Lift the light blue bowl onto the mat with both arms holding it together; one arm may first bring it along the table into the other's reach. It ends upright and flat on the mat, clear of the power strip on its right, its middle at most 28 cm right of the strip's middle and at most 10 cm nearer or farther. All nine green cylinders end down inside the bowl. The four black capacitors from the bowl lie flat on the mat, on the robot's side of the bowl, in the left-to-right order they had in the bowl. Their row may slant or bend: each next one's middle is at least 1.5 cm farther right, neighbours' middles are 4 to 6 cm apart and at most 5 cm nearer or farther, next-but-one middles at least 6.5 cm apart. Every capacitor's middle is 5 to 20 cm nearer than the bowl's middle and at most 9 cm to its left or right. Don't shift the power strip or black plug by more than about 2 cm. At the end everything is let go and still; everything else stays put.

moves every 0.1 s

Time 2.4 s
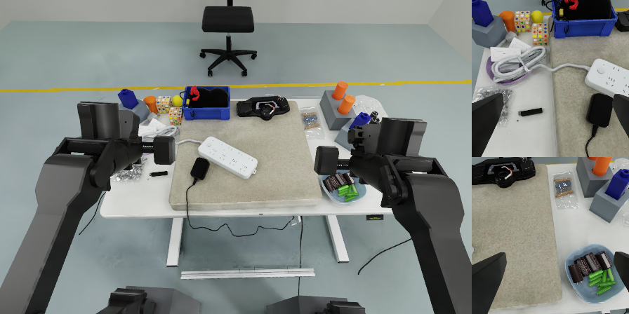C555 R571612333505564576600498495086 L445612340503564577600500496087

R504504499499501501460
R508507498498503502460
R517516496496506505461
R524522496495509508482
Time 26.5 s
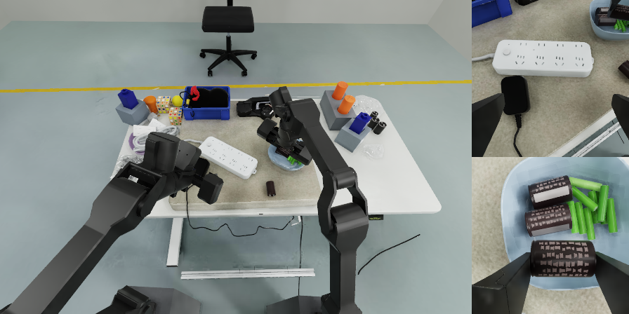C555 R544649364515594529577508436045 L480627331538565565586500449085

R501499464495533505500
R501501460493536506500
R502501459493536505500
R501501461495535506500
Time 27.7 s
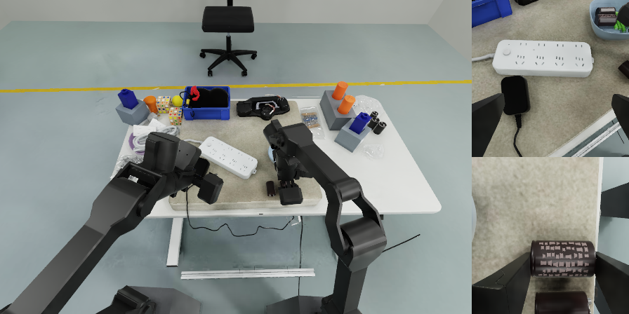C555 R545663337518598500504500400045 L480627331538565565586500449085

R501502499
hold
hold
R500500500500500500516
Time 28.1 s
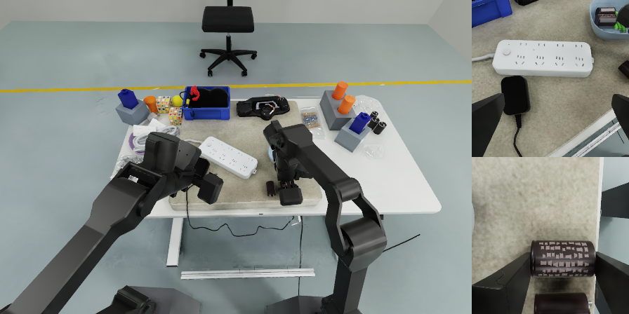C555 R545664337518598500504500400045 L480627331538565565586500449085

R500500500500500500516
R500492500501500500511
R500485500
R499472503502498500500
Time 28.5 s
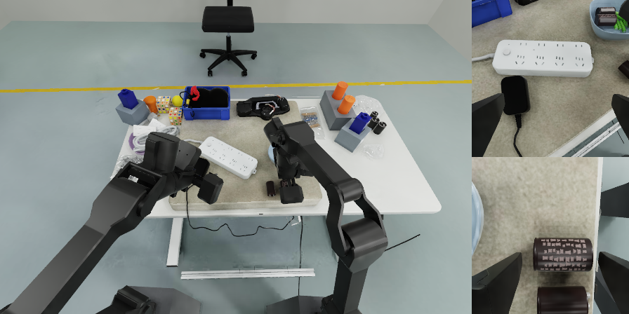C555 R545661337518598501504501400061 L480627331538565565586500449085

R501463505503496499500
R501472517504487497500
R502484528505479494500
R503494539505470491500
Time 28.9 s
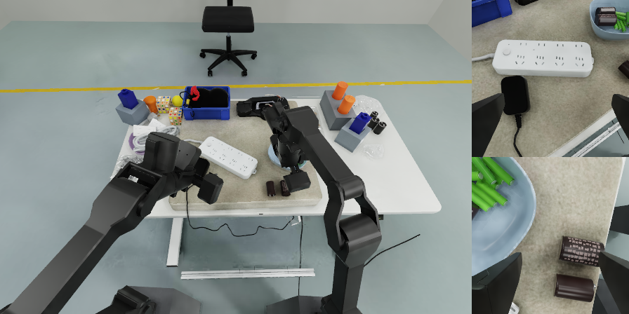C555 R545650345521597511526505403061 L480627331538565565586500450085

R504497545506466489500
R504498548506464489500
R503497548506464489500
R503496544506468490500
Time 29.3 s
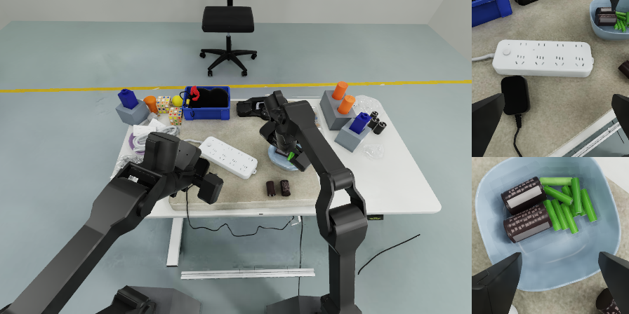C555 R547650364524592530569505428061 L480627331538565565586500450085

R502497538505472491500
R501499526503481494500
R501499516502488497500
R499500507501495499500
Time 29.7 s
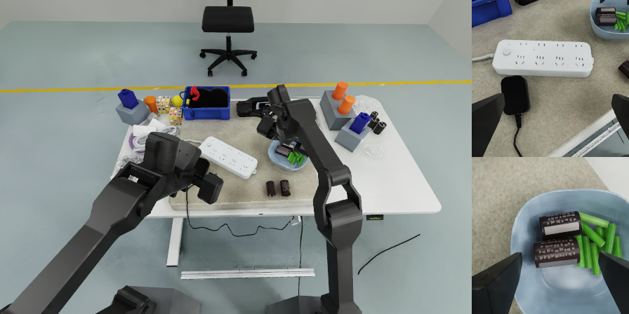C555 R547650373522590539585502447061 L480627331538565565586500450085

R500499503
hold
hold
hold
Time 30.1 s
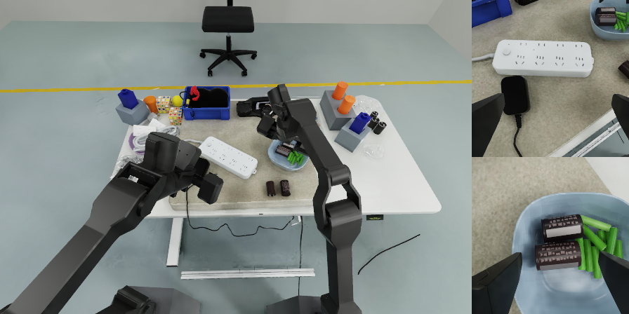C555 R547650374521589539585502448061 L480627331538565565586500450085

hold
R499503499498498501500
R499506498497497502500
R498513497493493504500
R497519497490491505500
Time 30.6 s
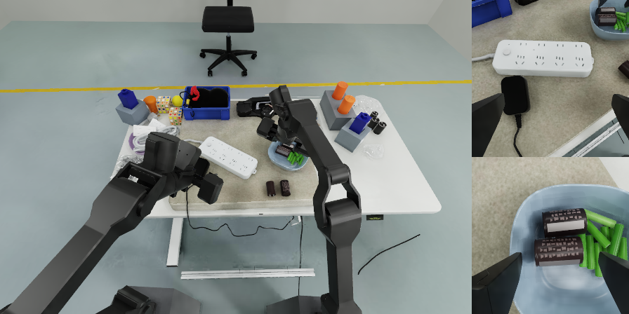C555 R547653373516593534588502453061 L480627331538565565586500450085

R500522500492493503500
R501522503495496502500
R502518504
R501514504
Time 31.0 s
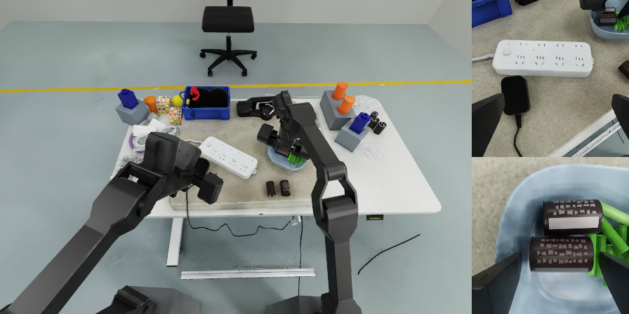C555 R547661374511595529590502457061 L480627331538565565586500450085

R500507502500500500481
R501502501500500500481
R500501500500500500493
R500500500500500500495
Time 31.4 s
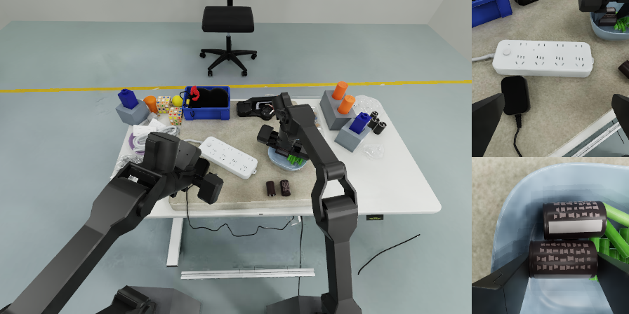C555 R547662374511595529590502457048 L480627331538565565586500450085

R500500500500500500495
R500500500500500500495
R501501500500500500505
hold
R500493499502500500500
R500486499503500500500
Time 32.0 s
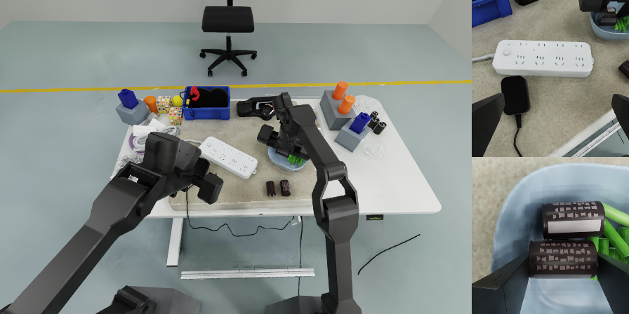C555 R547661374511595530590503457048 L480627331538565565586500450085

R500474496505502501500
R500463494507503502500
R503471485504512503500
R506483477500519503500
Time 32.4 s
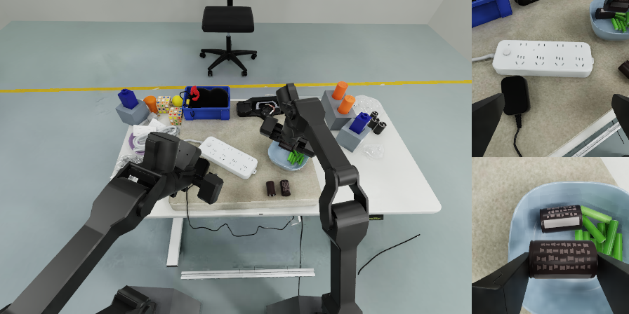C555 R548650370513593535585508448048 L480627331538565565586500450085

R508496466496529505500
R511500460494534506500
R512502457493537506500
R512503457492537506500
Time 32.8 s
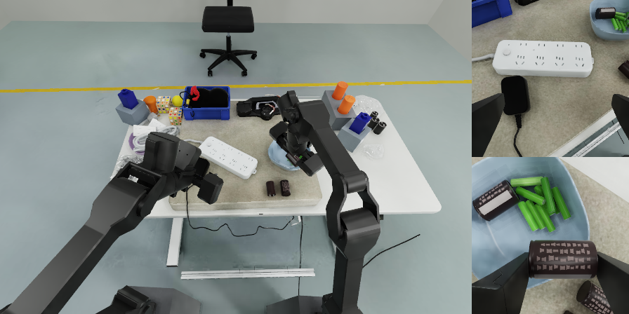C555 R552649357519596521558507418048 L480627331538565565586500450085

R512501458493537506500
R511502458493536506500
R507510468495528505500
R505517476496521504500
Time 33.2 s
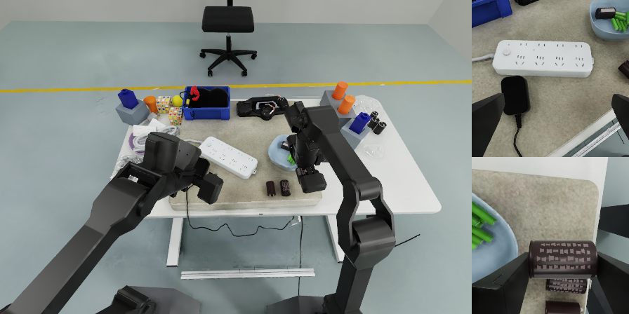C555 R556651340519598502510500400048 L480627331538565565586500450085

R503529487498510502500
R501536495499504501500
R499530499
R500519501
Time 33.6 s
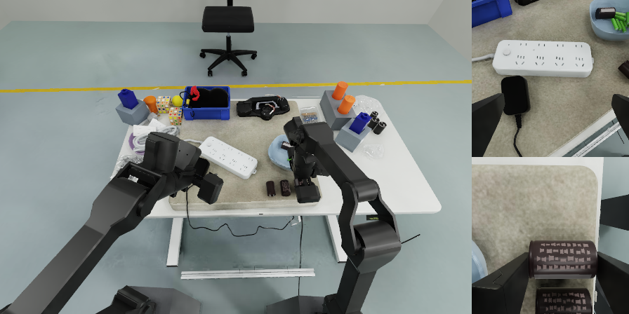C555 R557662338518598500504499400048 L480627331538565565586500450085

R500508500
R500503499
hold
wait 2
R499500500500499500514
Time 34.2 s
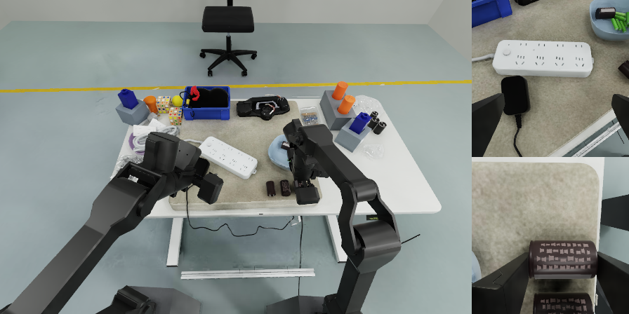C555 R557664337518598500504499400049 L480627331538565565586500450085

R500500500500500500514
R500491500501500500509
R500485500
R499471504501497499500
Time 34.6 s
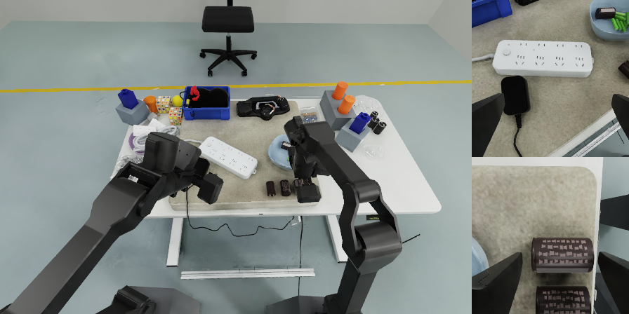C555 R556660338518598501504500400060 L480627331538565565586500450085

R499463505501495498500
R496471517503486496500
R495485527504479494500
R491495540505470492500
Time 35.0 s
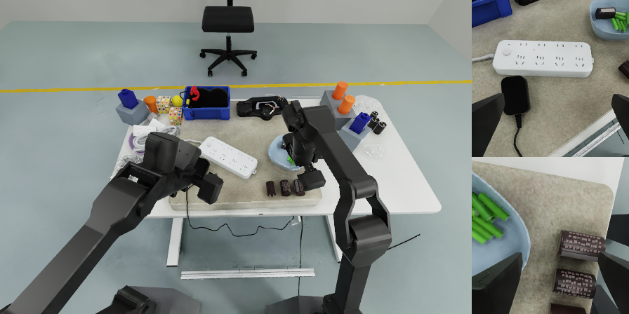C555 R555650346522597509525503403060 L480627331538565565586500450085

R490496546506466491500
R489497549507464490500
R490497549508464490500
R490498544507467491500
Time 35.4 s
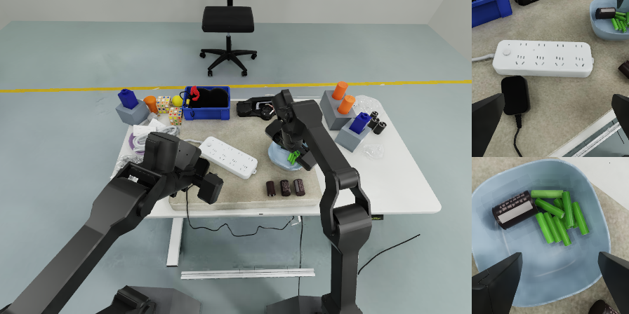C555 R551650365524593529569505428060 L480627331538565565586500450085

R491498539506471491500
R493498526504481494500
R496498517503488496500
R499499507501495498500
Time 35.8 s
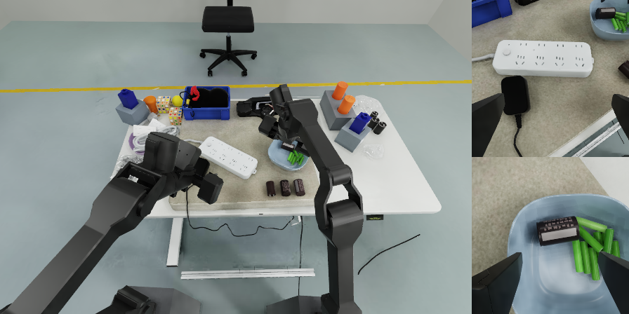C555 R548650374522589539585503447060 L480627331538565565586500450085

R500500503
hold
hold
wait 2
R501502501499497501500
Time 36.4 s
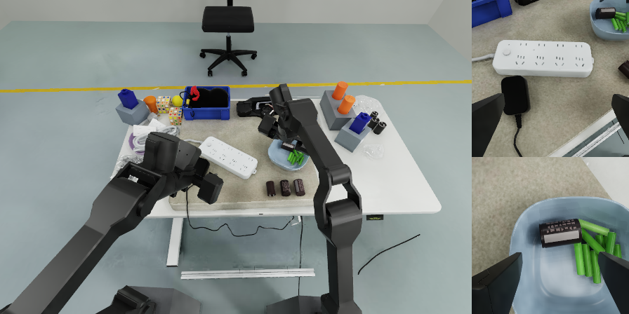C555 R548650375521589539586502448060 L480627331538565565586500450085

R502505503498495501500
R506512507496489501500
R507517509494485501500
R507521510496488500500
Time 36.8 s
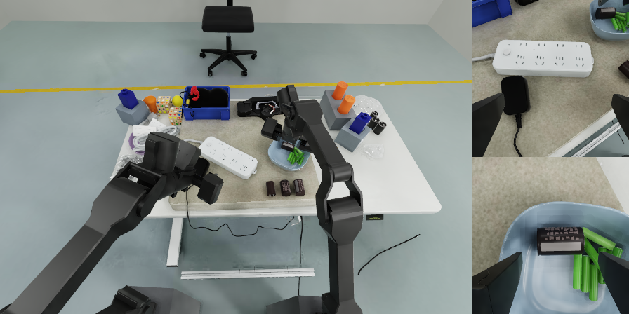C555 R551655377514592536592501461060 L480627331538565565586500450085

R505522510498493500500
R501519508499497500500
R502514506
R501507503500500500477
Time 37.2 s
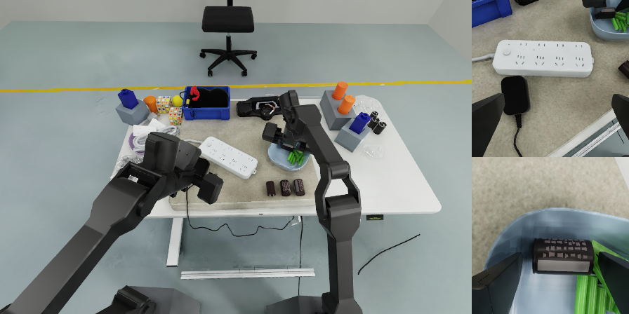C555 R552662380512593536594501465060 L480627331538565565586500450085

R500503500500499500477
R500501500500500500489
R500501500500500500494
R499500500500500500494
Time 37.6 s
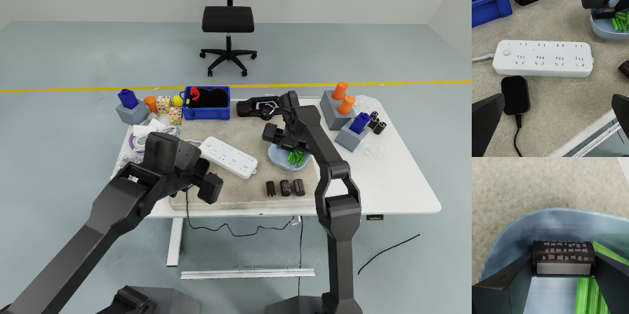C555 R552663380512593536594501465043 L480627331538565565586500450085

R501500500500500500494
R499499500500500500504
hold
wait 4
R500494500501500500500
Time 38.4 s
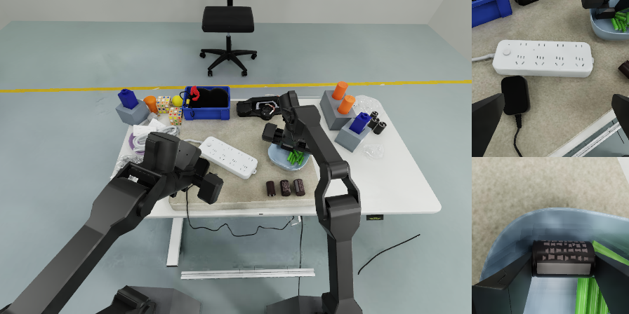C555 R552662380512593536594501465043 L480627331538565565586500450085

R500488499503500501500
R500475496505501501500
R499465494507502501500
R504472487504509502500
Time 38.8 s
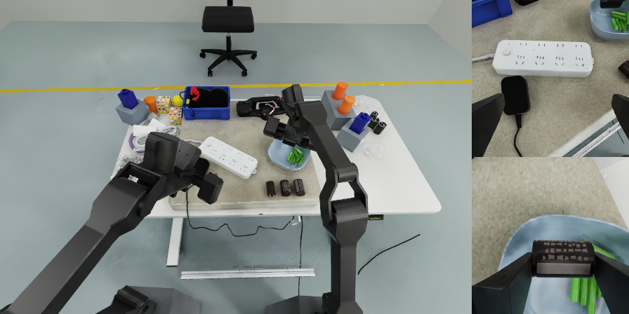C555 R552652378512590542593505463043 L480627331538565565586500450085

R508483479501515504500
R512495469496524506500
R516499463494530507500
R518502458493534507500
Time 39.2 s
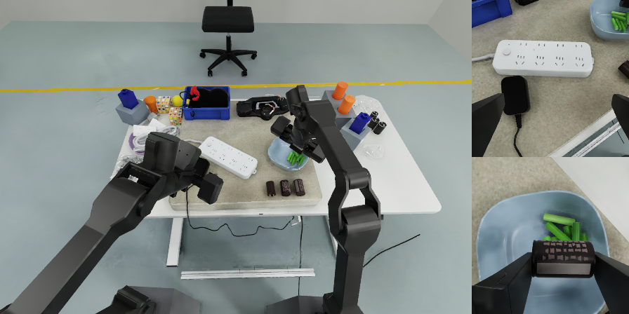C555 R557649366519593532574508433043 L480627331538565565586500450085

R518503458492534507500
R517503458492534507500
R516502458493534507500
R516503460493533507500
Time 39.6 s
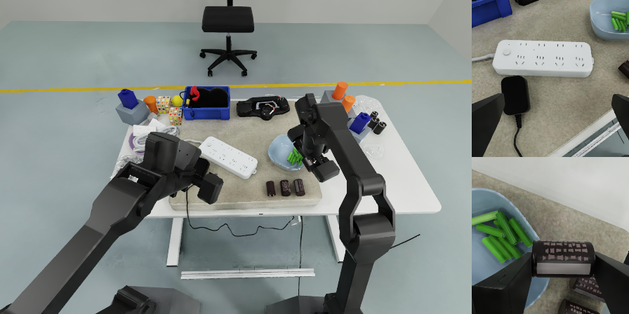C555 R564649350522597513534505406043 L480627331538565565586500450085

R515503461493531507500
R512512470495524505500
R508520478496517504500
R504530489498508502500
